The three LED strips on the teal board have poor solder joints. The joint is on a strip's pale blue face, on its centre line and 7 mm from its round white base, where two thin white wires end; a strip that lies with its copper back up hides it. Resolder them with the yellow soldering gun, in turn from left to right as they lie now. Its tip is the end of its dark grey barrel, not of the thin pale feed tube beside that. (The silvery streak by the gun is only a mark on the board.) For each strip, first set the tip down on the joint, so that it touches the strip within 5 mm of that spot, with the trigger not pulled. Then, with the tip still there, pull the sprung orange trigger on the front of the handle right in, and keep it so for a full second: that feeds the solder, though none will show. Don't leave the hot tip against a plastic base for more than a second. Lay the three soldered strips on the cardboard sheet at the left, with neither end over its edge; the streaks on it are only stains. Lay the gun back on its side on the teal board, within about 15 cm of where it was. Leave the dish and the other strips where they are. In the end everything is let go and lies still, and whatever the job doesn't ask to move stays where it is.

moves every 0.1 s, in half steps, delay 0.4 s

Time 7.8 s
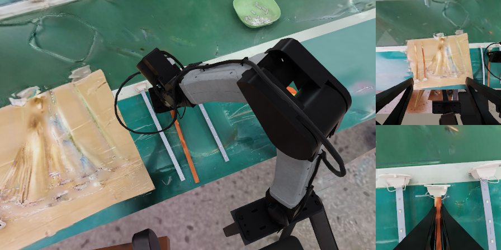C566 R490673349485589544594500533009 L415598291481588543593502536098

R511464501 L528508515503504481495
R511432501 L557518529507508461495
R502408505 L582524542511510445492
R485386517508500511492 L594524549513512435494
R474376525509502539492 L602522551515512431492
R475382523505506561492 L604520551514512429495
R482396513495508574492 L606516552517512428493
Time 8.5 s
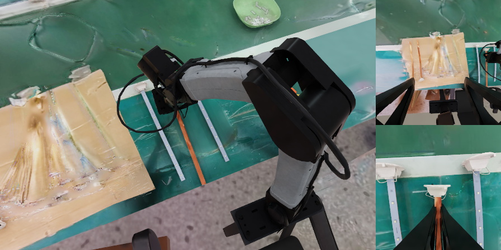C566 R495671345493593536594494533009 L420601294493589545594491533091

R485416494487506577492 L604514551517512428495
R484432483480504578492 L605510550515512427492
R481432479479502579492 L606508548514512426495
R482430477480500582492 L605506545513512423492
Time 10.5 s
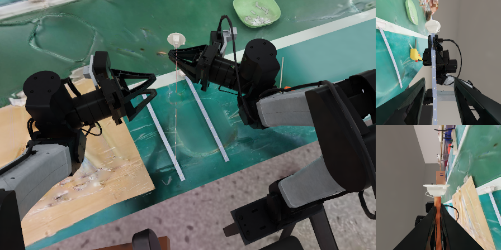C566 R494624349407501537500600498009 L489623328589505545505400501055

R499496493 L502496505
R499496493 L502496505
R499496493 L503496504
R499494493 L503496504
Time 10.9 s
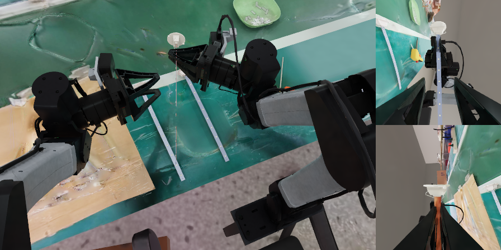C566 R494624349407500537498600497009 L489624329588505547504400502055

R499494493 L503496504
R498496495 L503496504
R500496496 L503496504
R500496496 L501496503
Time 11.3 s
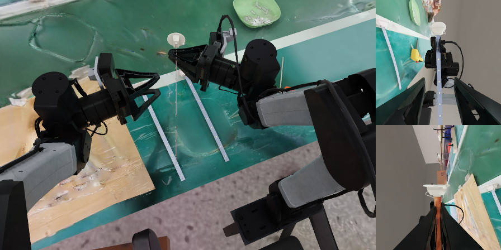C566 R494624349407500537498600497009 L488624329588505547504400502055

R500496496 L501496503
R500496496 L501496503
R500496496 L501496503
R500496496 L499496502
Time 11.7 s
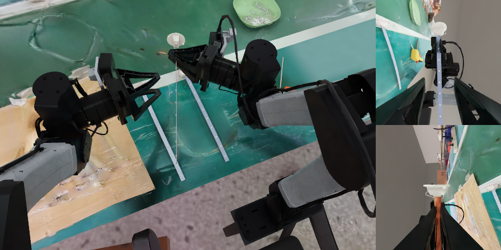C566 R494624349407499537498600497009 L489624329588505547504400503055

L499496502
L499496502
R500496500 L499496502
R500496500 L499496502
R500496500 L499496502
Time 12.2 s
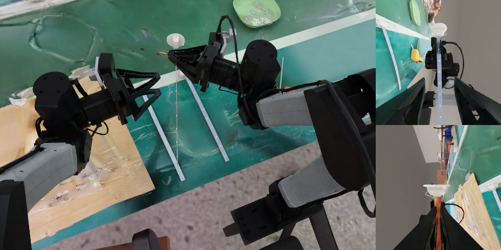C566 R494624348407499536498600497009 L489624329588505547504400503055

L499496502
L499496502
L499496502
L499496502
L518496514
L534496522
L534498522
L529504522
L526502524
L527502523
L520500517
L515502515
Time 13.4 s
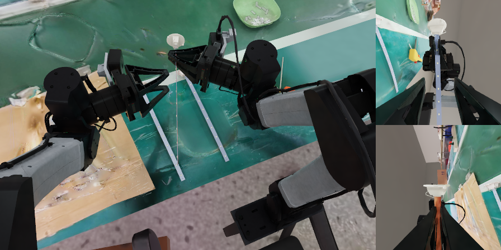C566 R494624348407499536498600497009 L494623332589505546504400502055

L515502515
L517502515
L517502515
L517500515
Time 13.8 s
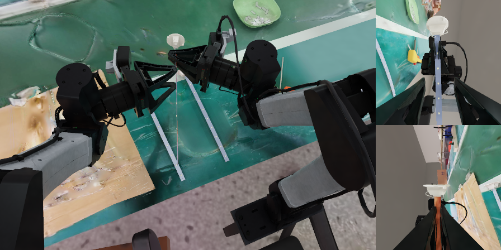C566 R494624348407499536498600497009 L497624334588505547505400503055

L512500511
L507502508
L503502506
L503502506
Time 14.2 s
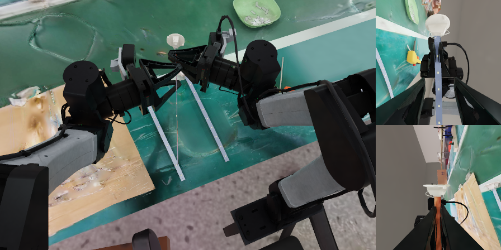C566 R494624348407499536498600497009 L500624335588505547505400503055

L504500505
L504500505
L503502504
L503502504
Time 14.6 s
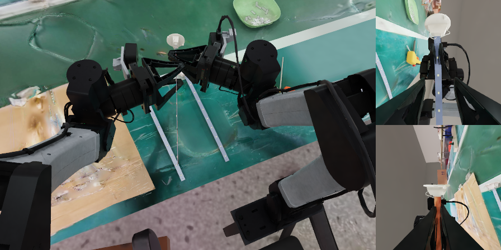C566 R494624348407499536498600497009 L501624336588506547505400503055

L503502504
L503502504
L503502504
L503500504
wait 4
L500498500501500498460
L500498500501500498460
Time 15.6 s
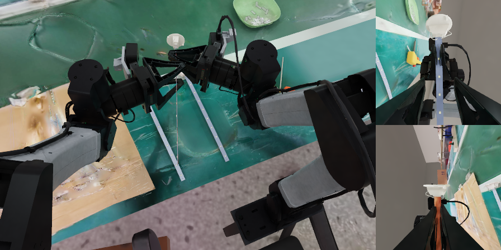C566 R494624348407499536498600497009 L501624336588506547505400503055

L500502500498500499466
L500504500498500499484
L500500500500500500491
L498500499500500500492
L498500499500500500492
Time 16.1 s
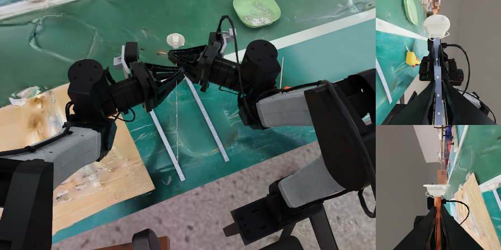C566 R494623348407498536497600497009 L501624337588505547504400502009

hold
hold
R500502500498500499536
R500502500498500499536
R500502500498500499524
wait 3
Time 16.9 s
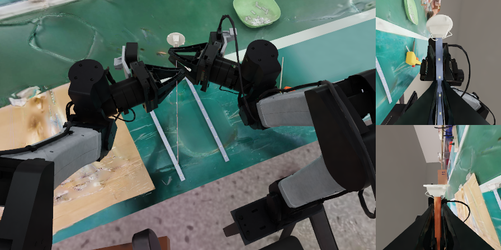C566 R494623348407499536498600497043 L501624337588505547504400503009

R534500486
R570500473
R596508462
R595520455496494498500
R590528461509480482500 L500518500495494522492
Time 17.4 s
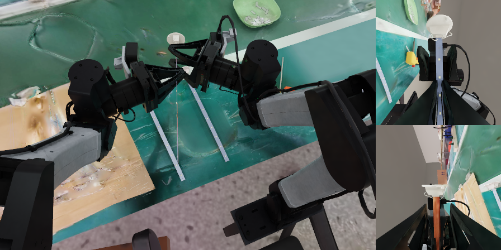C566 R495623349407499536497600497044 L501624337588505547504400503009

R585532465521466468500 L499534502491490543492
R583522471542456459505 L495524504505488559492
R577492481577448456505 L495492513524492567492
R556470488589454467500 L495476518532496548492
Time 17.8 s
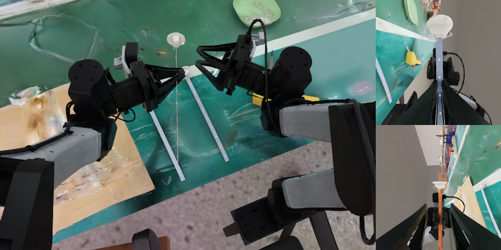C566 R513624346408501540499600495044 L501628336588510547506401510009

R579484496592452462500 L492490520528494550492
R604494500596446453500 L490512515513492558492
R627496503605438444505 L492520512508490567492
R647500504612428436505 L490514520512488572492
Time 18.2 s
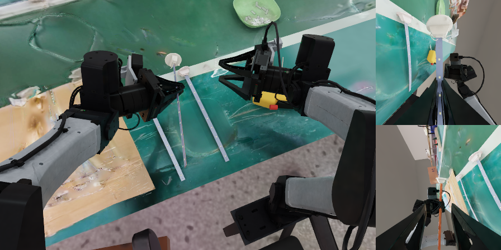C566 R523630343405516526514598489048 L501635336578539548534408520009

R664508501615418429505 L484518523510486573492
R674516498615410422500 L477528522507484573492
R683526494612402418500 L474540525502484575492
R685536490608398418500 L471550521499482576492
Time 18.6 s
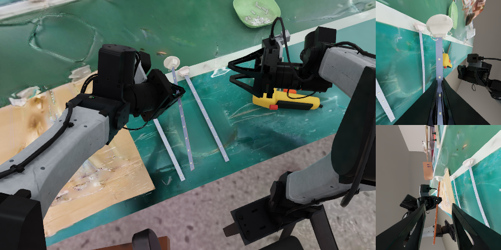C566 R530632345405525521526596503053 L501641335562562548560423523009

R679546489599400418505 L471548521497482575492
R663556490585408422505 L470544518497482575492
R636560489568420429505 L470542518499482576492
R614558489547434439500 L470542518499482576492
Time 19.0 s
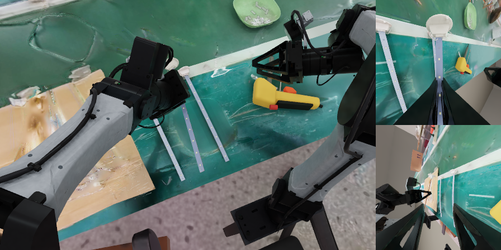C566 R549632347412545513546579540055 L501647336533581548582450528009

R607556497540444444500 L471548517501484559492
R607554501536452447500 L473550518506486541492
R595560499530460455500 L474556511506488523492
R581564499524464463500 L482560509506490514491
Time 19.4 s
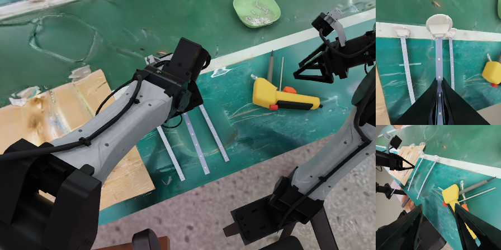C566 R572636347431572507545534583062 L499656336498590543593486533009

R549582492509476478500 L484562496502494510491
R520600483497484492500 L481568484494496511491
R501582480491492500500 L483552480493496510491
R496556482489496503500 L484534483495496509491
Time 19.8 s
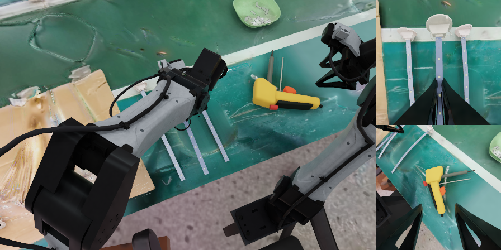C566 R588643350451586514532502595062 L498663340484587546593497537009

R497534485491498504500 L486524484496496507491
R497530487491498504500 L486522484496496507491
R497530487491498504500 L486522484496496507491
R497528487491500504500 L486520484496496507491
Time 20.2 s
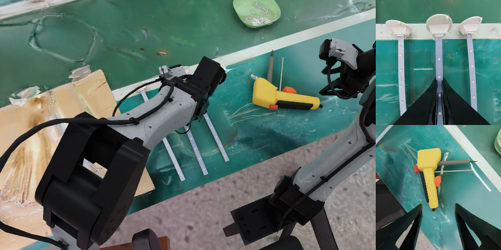C566 R591652349455588514527498596062 L498669340483587546593499537009

R497528487491500504500 L486520484496496507491
R497530487491500504500 L486520484496496507491
R497530487491500504500 L486520484496496507492
R497528487491500504500 L486520484496496507491
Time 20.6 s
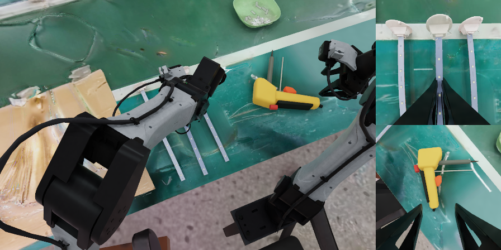C566 R591652349456588514526498597062 L497669340483587546593499537009

R497530487491500504500 L491516486497498505491
R497528487491500504500 L495512493
R497528487491500504500 L497508496
R497528487491500504500 L498506499
R497528489491500504500 L499506497
R497528489491500504500 L499506497
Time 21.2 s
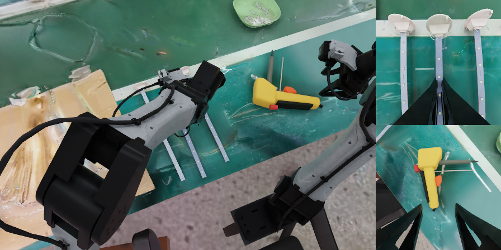C566 R591652349456588514526498597062 L496671338480587545592502538009

R498526490491500504500 L499506497
R498524490494500503500 L499504497
R497522492494500503500 L499504497
R497520492494500503500 L498504499
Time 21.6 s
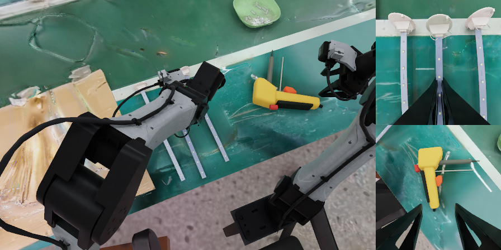C566 R591653349455588513526499597062 L496671338480587545592502538009

R499520493494500503500 L498504499
R499520493494500503500 L498504499
R499520493494500503500 L498504499
R499518493494500503500 L498504499
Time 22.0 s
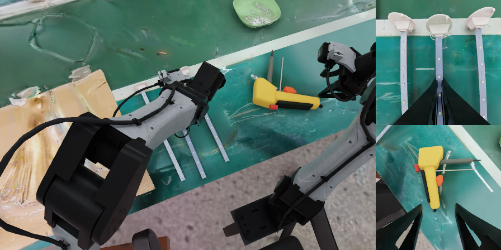C566 R591653349455588513526499597062 L496671338480587545592502538009

R499518493494500503500
R498516495
R497512496
R498512495
R498512495
R498512495
R498512495
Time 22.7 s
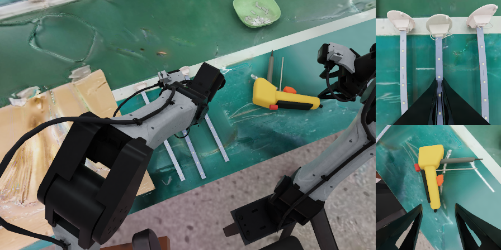C566 R591654348454588512526500597062 L496672338480587544592502538009

R497512496
R497510496
R497506496
R499504497
R499504497
R499504497
R499504497
R499504497
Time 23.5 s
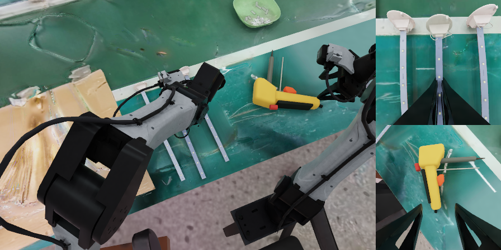C566 R591655348454588511526502597062 L496672338480587544592502538009

R498504499
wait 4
R496526495 L500500500500500500535
R491552491500502500500 L500500500500500500535
R486564488 L500500500500500500523
R483562489497504501500
R485554494 L503464495
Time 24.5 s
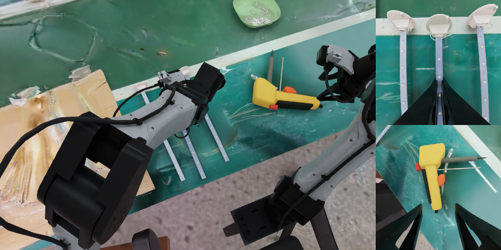C566 R591657348454588511526501597062 L496672338480587544592502538020

R488550498 L506428489
R488530494496508503490 L507392490
R485514485498512504490 L520352508514500491500
R484500483501514507482 L517334515525498473506
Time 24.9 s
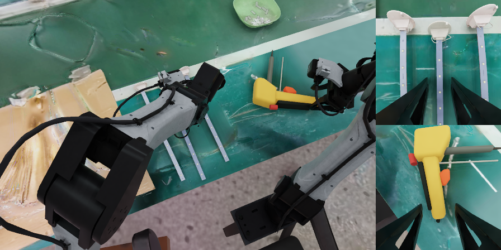C566 R589668346455588512527501596062 L496672338479587544592503538043

R486488484507516513486 L505338512528498458506
R483486480508518520493 L488356496527500444511
R482486482511518526500 L472380485522500435509
R481486484515522528500 L465398475518504430513
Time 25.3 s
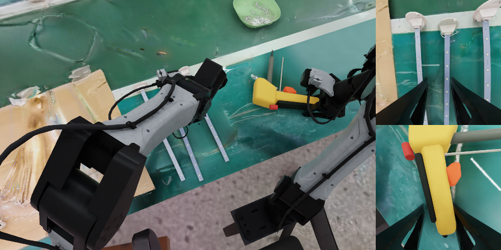C566 R587674344454588513530502595046 L494661334477589540592507538046

R481486485517526529500 L473402470516510430509
R476486485518530530500 L479398467517512428512
R476486485518532530500 L483394467520516427508
R473484486518534530500 L486392466521516425512
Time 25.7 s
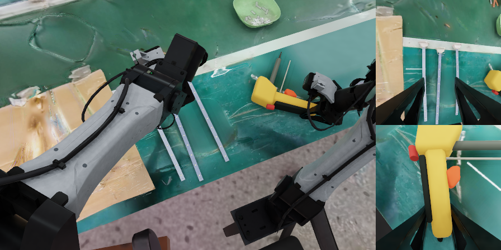C566 R585674340445581521540503592040 L489641334500584554588474541061

R473484486518536530500 L487392464521516425509
R478484491518528530500 L491392461522518423512
R482484495518522530500 L492390460522518423509
R491486504515512519500 L491388457522520423512
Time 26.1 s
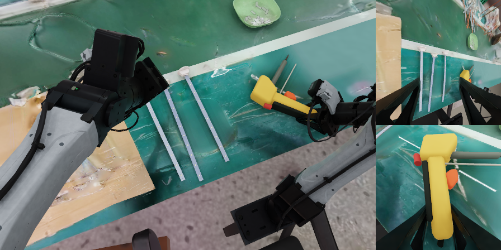C566 R582674337438568539554501584040 L480627332526572564573442536077

R495486509512508511500 L490388454522520423509
R497486510511504506500 L504418457513520444500
R500486509509502505500 L521450459503520463500
R502486510507502504500 L527470469499518479500
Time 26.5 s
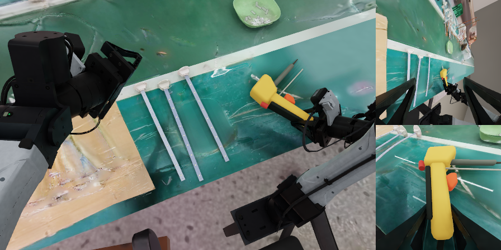C566 R579673335436557552565504576040 L472613330547549573548416526094

R503488511508502502500 L519474476502514488500
R503488511507502504500 L513474480505510491500
R502488510507502504500 L511474483505508494500
R503488511506502501500 L508476484505508494500
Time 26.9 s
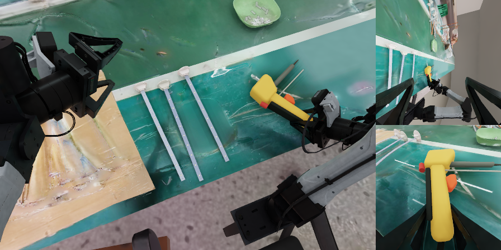C566 R579673335436555553565503576040 L471605328558535573530407521097

R503488511506502501500 L508476484505508494500
R503488511506502501500 L508476484507508495500
R503488511506502501500 L508476484506508497500
R503486511506502501500 L508478484506508497500
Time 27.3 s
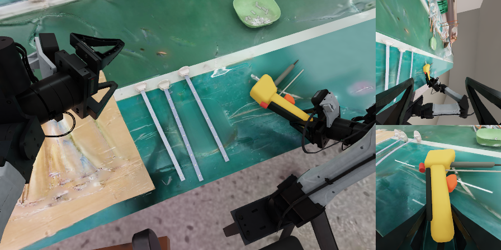C566 R579673335435555553565503576040 L472605327560535572528406522097

R504486509505502503500 L508476484506508497500
R504488509506502501500 L508476484506508497500
R504488509506502501500 L508476484506508497500
R504488509506502501500 L508476484506508497500
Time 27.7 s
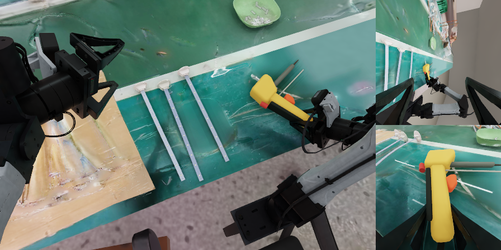C566 R579673335435555553565503576040 L472605327560534572528406521097

R504488509 L508476484506508497500
R504490509 L506480485505506496500
R504490509 L503484490
R504490509 L503492495
R504490509 L501496498
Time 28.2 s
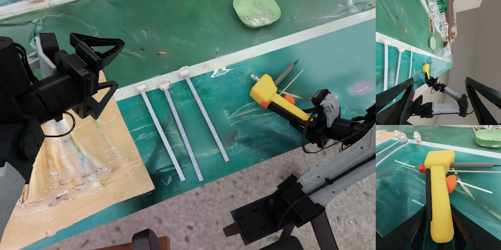C566 R578673335435555553565503576040 L472604326561533572527406520097

R503490508 L501498498
R503490506
R503492506
R504494505
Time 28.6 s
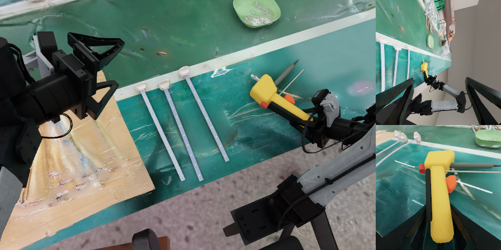C566 R578673335435554553565503576040 L473602325563531571527405518097

R504494505
R504494505
R504494505
R504494505
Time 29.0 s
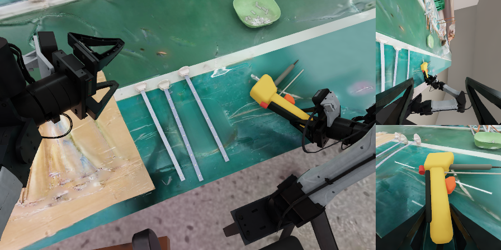C566 R578672335435553554565503576040 L473602325563531571527405518097

R504494505
R504494505
R504496505
R504496505
R505496503
R504496502
R505496503
R505496503
R505496503
R505496503
R505496503
R505496503501500498461
R505496503501500498461
R503496504501500498470
R503498504501500498470
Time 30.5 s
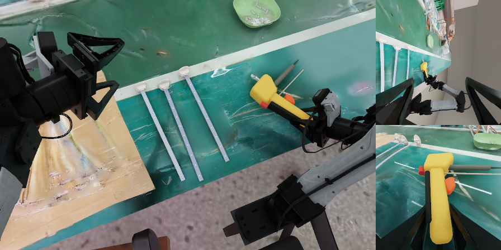C566 R578672336435553555566503575040 L473602325563531571526405518097

R504496502501500498470
R504496502
R504498502
R503466504
R503434504
R506406505
R509392514508502497490
R508390515510502498490
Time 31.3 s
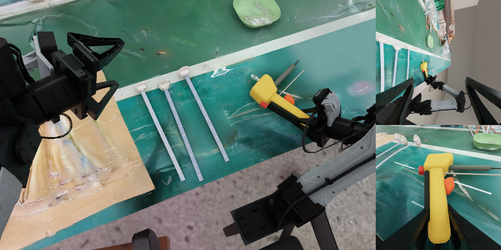C566 R578672335435553554566503575031 L473602325563531571526405518097

R506392514510502498490
R504424513510502498490
R504456513512504499490
R499478511507504504490
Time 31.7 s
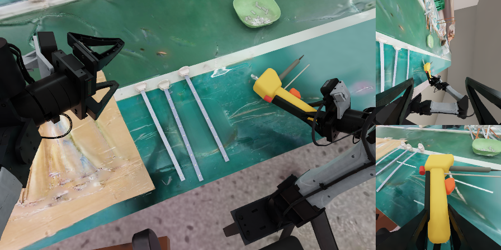C566 R579657334435556552565505576031 L473602325563531571526405518097

R497480510506502505490
R497480510506502505490
R497480510506502505490
R497480510506504505490
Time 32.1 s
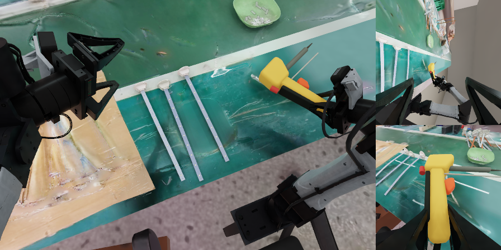C566 R580650335436556552565502576031 L473602325563531571526405518097

R497480510506504505490
R497480510506502505490
R497480510506502505490
R499480511507502504490
R499480511509502505490
R499480511509502505490
R499480511508504506490
R497480510508504506490
R499480511508502506490
R497480510508502506490
R499480511509502505490
R499480511509502505490
R499480511509504505490
R499480511509502505490
R499480511509502505490
R499480511509502505490
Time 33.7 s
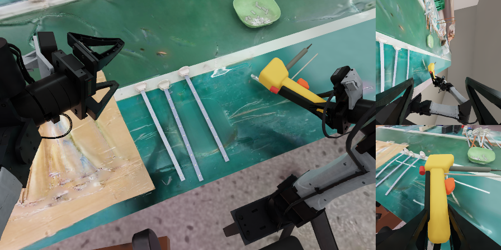C566 R579650335436556552565503576031 L473602325563531571526405518097

R499480511509502505490
R499480511509504505490
R499480511509504505490
R499480511509502505490
R499480511509502505490
R499480511509504505490
R499480511509504505490
R499480511509502505490
R499480511509502505490
R499480511509502505490
R499480511509502505490
R499480511509502505490
R499480511509502505490
R499480511509504505490
R499482511507504504490
R499482511507502504490
R500484509507502504490
R500484509507502504490
R500486509505502503490
R500486509505502503490
R500486509505502503490
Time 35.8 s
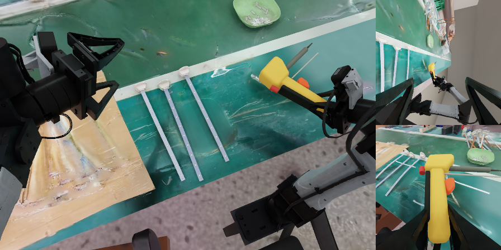C566 R579650335436556553565503576031 L473602325563531571526405518097

R498486508505502503490
R498486508505502503490
R498486508505502503490
R498486508505502503490
R498486508505502503490
R499488506
R500490504
R501494503
R499496502
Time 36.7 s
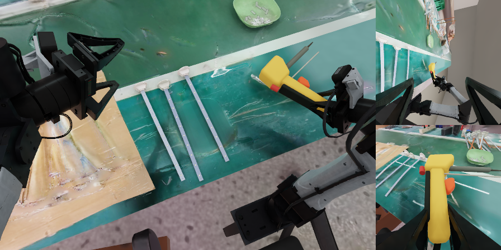C566 R579649336436555554565502576031 L473602325563531571526405518097

hold
hold
R462470499490504515490
R425444493481508528490
